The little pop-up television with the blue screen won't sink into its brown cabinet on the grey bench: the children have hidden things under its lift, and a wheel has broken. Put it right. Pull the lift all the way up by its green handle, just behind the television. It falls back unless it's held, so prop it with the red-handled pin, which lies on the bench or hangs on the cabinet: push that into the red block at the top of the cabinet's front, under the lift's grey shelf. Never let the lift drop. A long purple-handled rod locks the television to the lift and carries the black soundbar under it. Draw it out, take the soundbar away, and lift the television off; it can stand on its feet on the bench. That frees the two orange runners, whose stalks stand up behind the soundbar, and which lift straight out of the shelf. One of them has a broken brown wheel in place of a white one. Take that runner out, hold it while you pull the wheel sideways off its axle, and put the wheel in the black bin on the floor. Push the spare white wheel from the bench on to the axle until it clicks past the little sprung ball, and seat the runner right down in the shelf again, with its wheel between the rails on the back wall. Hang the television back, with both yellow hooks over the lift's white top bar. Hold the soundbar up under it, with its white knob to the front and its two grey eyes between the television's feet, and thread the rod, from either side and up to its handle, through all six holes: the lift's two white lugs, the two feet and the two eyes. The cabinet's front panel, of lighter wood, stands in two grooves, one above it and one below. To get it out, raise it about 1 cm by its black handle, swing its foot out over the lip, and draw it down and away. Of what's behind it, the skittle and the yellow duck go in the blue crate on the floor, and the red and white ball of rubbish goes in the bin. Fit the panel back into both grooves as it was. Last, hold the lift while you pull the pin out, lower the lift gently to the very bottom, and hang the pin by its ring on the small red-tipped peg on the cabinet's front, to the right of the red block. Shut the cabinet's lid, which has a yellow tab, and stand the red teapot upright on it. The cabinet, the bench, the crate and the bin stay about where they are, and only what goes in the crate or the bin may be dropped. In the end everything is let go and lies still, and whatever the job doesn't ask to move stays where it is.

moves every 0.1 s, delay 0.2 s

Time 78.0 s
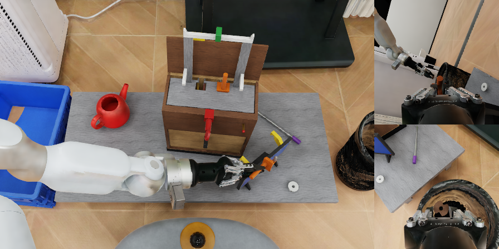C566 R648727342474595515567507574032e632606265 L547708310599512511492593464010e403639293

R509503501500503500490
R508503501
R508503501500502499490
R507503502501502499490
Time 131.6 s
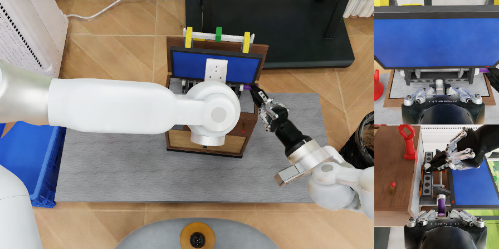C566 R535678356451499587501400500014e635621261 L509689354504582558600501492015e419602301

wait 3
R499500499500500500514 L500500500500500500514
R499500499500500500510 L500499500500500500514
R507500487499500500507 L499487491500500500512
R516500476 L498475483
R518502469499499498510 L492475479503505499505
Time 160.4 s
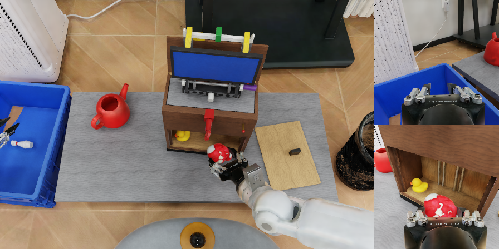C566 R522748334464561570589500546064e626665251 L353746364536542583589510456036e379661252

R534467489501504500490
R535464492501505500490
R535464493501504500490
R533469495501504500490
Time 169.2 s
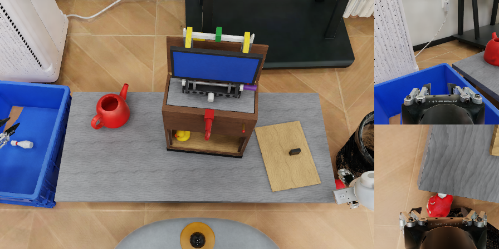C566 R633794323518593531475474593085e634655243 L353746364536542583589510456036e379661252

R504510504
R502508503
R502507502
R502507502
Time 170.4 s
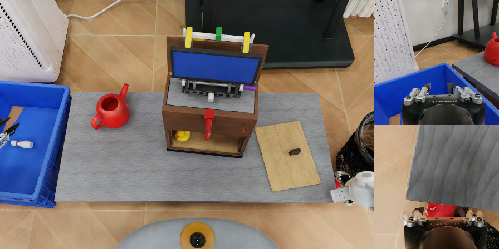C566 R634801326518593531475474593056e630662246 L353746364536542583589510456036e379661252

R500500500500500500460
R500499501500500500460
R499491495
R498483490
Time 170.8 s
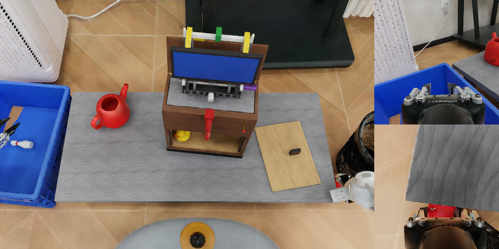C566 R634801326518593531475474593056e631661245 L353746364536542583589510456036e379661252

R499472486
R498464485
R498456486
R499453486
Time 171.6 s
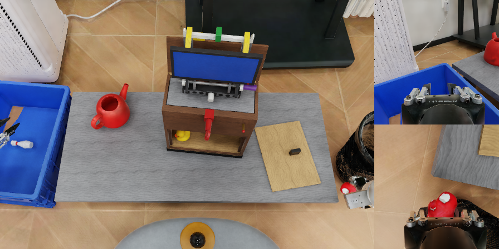C566 R635773315519593530475475593056e641638233 L353746364536542583589510456036e379661252

R492447483503502500490
R489445480504502499490
R491443484503502500490
R493443488502502503490
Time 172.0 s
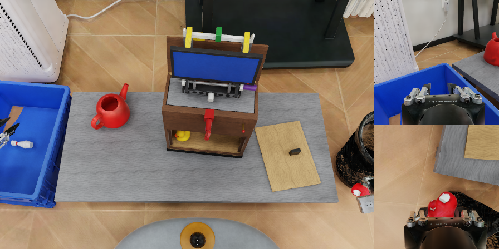C566 R633752308521592533477472593056e644621224 L353746364536542583589510456036e379661252

R506443503500504506490
R515444513499505508490
R525449528500505509490e496481492
R530457531499505510490e499493500
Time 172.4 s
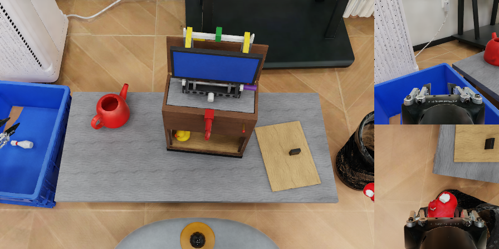C566 R633731306514594530485472595056e643607216 L353746364536542583589510456036e379661252

R529472532499505508490
R524482533500504508490
R516494534501502509490
R518501536501503508490
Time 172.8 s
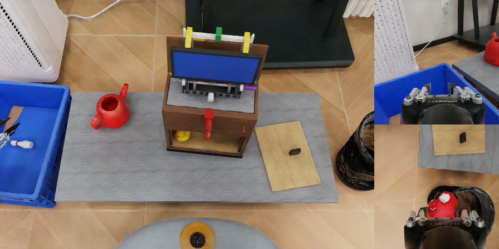C566 R642719317502596527493473596056e643608216 L353746364536542583589510456036e379661252

R515506535501503508490
R514506536502502508490
R514505532502502507490
R512504528501502506490
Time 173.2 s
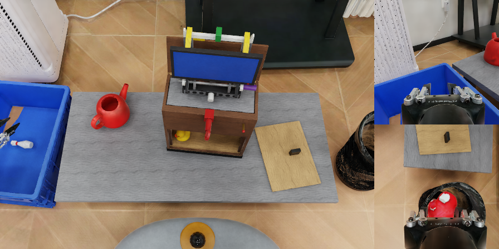C566 R648722330491596528498472596055e644621225 L353746364536542583589510456036e379661252

R510503523501501505490
R506501515501501503490
R506500511501502502490
R505500512501501503490
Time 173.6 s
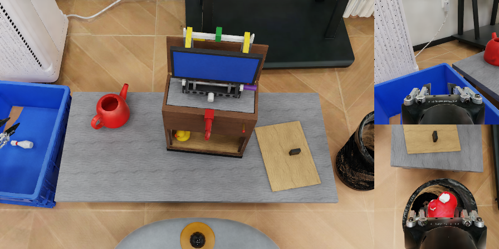C566 R651724338485595529501471596055e643632232 L353746364536542583589510456036e379661252

R504501511
R504501510501501502490
R503500509
R503500508500500502490
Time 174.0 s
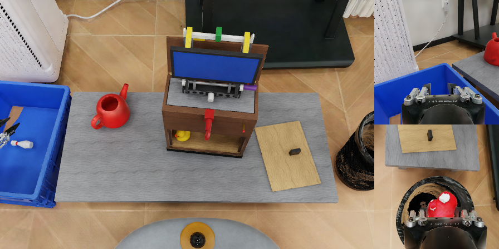C566 R653725342482594530503470595055e642635236 L353746364536542583589510456036e379661252

R502500508
R504500509501501502490
R502499505
R501498502
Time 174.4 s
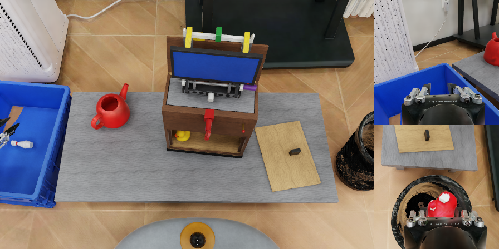C566 R654726344480593530503470595055e641638239 L353746364536542583589510456036e379661252

R500498501
R500498501
R500498501
R499498501
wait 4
R501500500500500500522
R501500500500500500522
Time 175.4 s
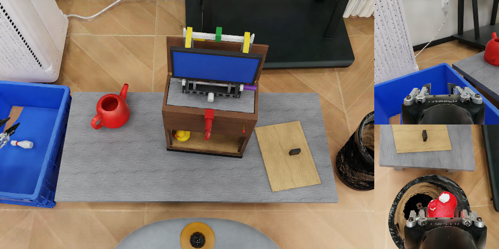C566 R654725345480593530504470595055e640639240 L353746364536542583589510456036e379661252

R501500500500500500519
R500500500500500500506
hold
R500499500
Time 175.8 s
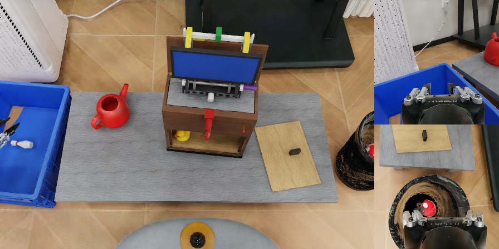C566 R654725345480593530504470595076e640638240 L353746364536542583589510456036e379661252

R486500497499500501500
R471501494499500502500
R463503492499498503492
R463504489498498503492
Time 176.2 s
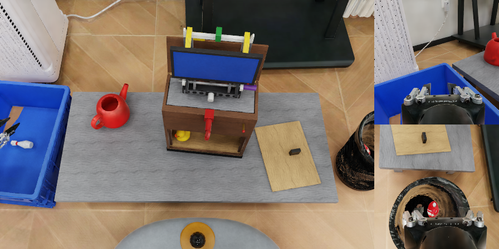C566 R649725345479593530506470595076e641637239 L353746364536542583589510456036e379661252

R464504490498499502489
R464503490498499502493
R463503490498499503492 L514497495501503499500
R464503491499499503495 L528495491503505499500
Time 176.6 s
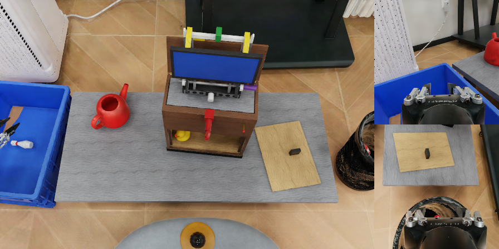C566 R635725342475593528506472596064e642635235 L353746364536542583589510456036e378660250

R464504490499499503492 L537496488503506498500
R463504489498499503494 L542498487502507497500
R463504490498499503492 L540497487502507497506e492496479
R463503491499498503495 L538496487502506498506e494498480
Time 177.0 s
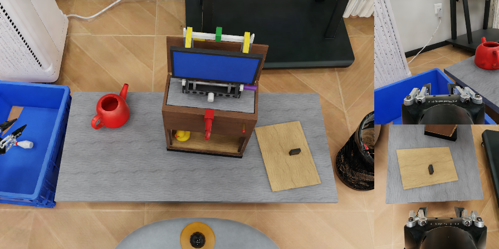C566 R621726339470592527507474596055e643633233 L365744361542537583586510451036e374656244

R464503490499499503493 L536492490503505497506
R464503490498499503495 L538493490503506497500
R464504490498499503495 L537495489503506498500
R462503491499499503500 L537495488503506498500
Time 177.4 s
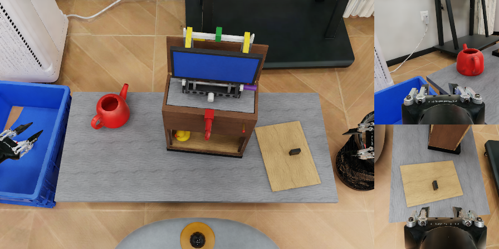C566 R607727336467591525507476597047e643633232 L379741356550533580582510444043e371653237

R461504490499499503500 L537496487502506498505
R461504490499500504500e499508498 L537496487502506498505e500503487
R461505490500502504500e499508497 L537495487503506497505e501506486
R461504491501503505500 L534493490504505497500
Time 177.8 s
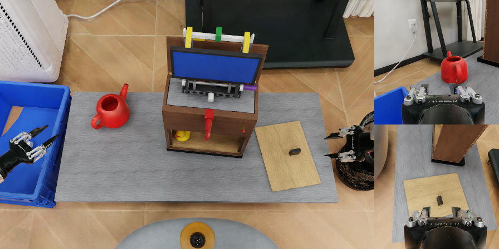C566 R592728333463590525509477597045e642634232 L394739351558529576577511438047e370652234

R461505490501504505500 L536494489503506498500
R463506491501505505500 L536494489502506498500
R462506490502505506500 L536495488502506498505e502506490
R461507490504506506500 L536495487503506497505e503509489
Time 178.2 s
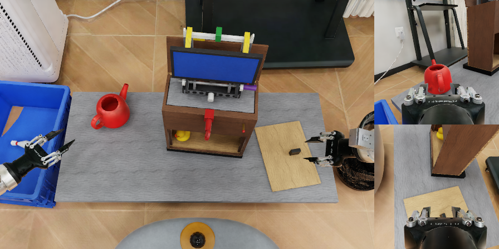C566 R578729332459586530518475595045e642636230 L408736347564523573573511432049e370653230

R462508488504508506500 L535493489503505497506
R462509486503508506500 L536494489503506498500
R463509487504509507500 L536493489503506497500
R461509489505511508500 L536495488503505497500e505512489
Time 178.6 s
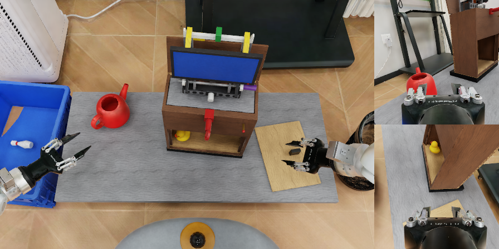C566 R564731330457580542531470590045e642638229 L422734343571518568567513427055e371655227

R461511487505512508500 L537496487503506498500e506515487
R460510487505512509500 L535493489503505497500
R460511486505513509500 L534492491503505498500
R461511487505513508500e485544487 L535493489503506498500
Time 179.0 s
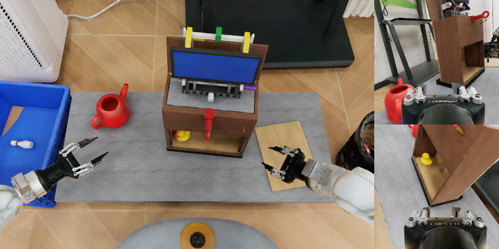C566 R550733329458570558551466579045e640645227 L436732338576514563562514422055e372658224

R460511488504511509500e480548486 L536493488503506497500e509517490
R461509493505510510500 L536494488503505497500e511520487
R463508500502507511500 L535493490503505497500
R463510503499503512500 L534492490503505498500
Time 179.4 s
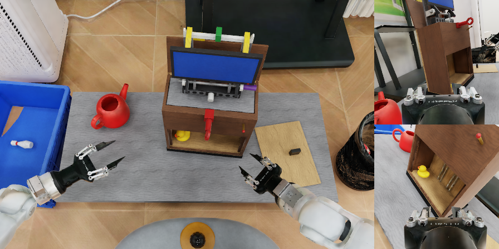C566 R535736327461559571568466565045e634661224 L450729333582509557555516418055e374662223

R468508512498499512500 L534493490503505498500
R469508516497495512500 L536493489503506497500e514521490
R485504513498497506500 L522496493501504498500e514520487
R488503513498495505500 L516495496501502498500
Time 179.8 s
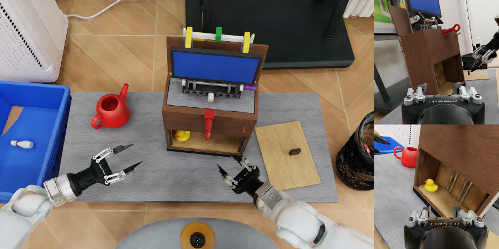C566 R521739330450553569572481567045e627672225 L464727328587505550548518414055e377667221

R483503513496492508500 L518495495502502499500
R486503518497493507500 L523495492502503499500
R494501512499497504500 L514498495e512514491
R494501509499497503500 L510499496501502499500e514516490
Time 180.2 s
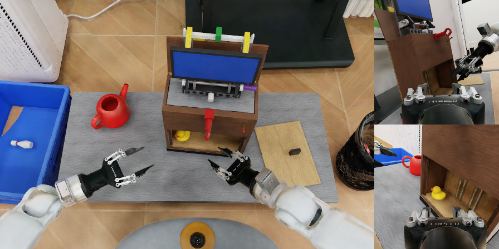C566 R515741334439551561566491574045e624676229 L472725326588502547546519413055e381673218

R491502507498496504500 L509497498
R492501509499497504500 L509498498501501499500
R494502507499497503500 L509499497
R494502505498497502500 L509499497501502500500e512512493
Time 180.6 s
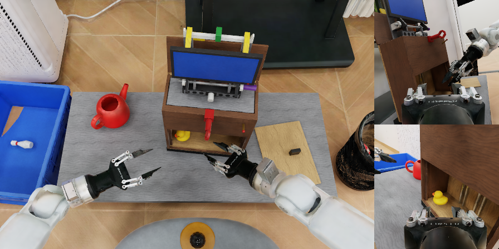C566 R512741338434548557563495577045e622677233 L475724325589500545544520413055e385677215

R494501506498497502500 L508498498e514514492
R493501505499497503500e493507503 L506497499501500499500
R494502505499498503500e493507503 L506498498
R497502503 L505500498
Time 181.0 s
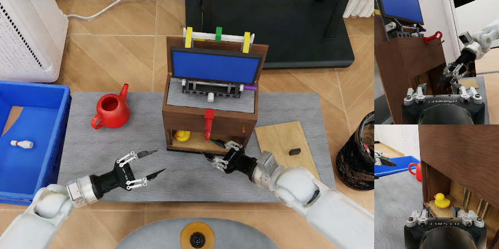C566 R509741340429547553560499580045e620679236 L479723324590500544543521412055e388681214

L502500499e508507496
Le507507496
hold
hold
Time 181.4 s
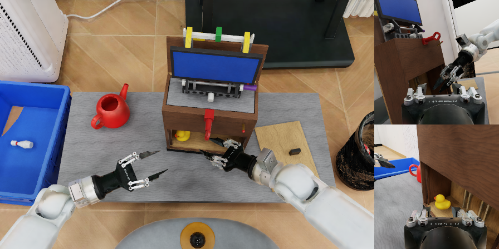C566 R509742341429546552559500581045e618680237 L480723323590499543542521412055e390682213

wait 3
R491505507503498499500
R482510513506497497500
R477513516506497496500
R478513517506497497500
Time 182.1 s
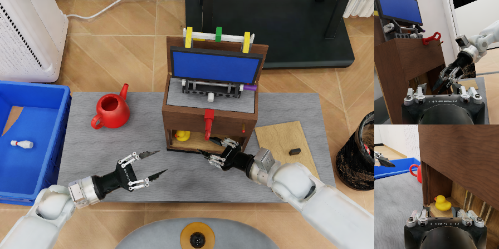C566 R505744343428545553557496582045e615682239 L480723323590500543543521412055e390682212

R479513518504498498500
R481513516
R487508510
R490507508
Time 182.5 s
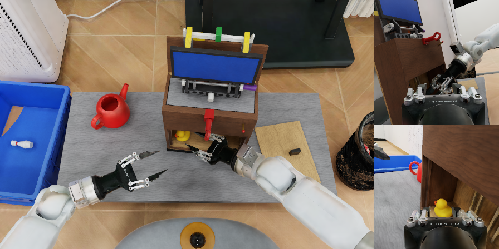C566 R496748350428545553555490583045e608687245 L480723323590500543542521412055e390682212

R491508508
R489506508
R492505507
R496503504
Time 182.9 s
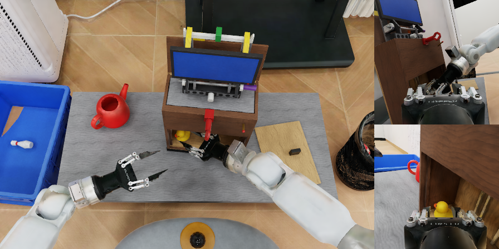C566 R492751353428545553555490583045e603689249 L480723323590500543542521412055e390682212

R497503503
R496503504
R494503504
R495503504
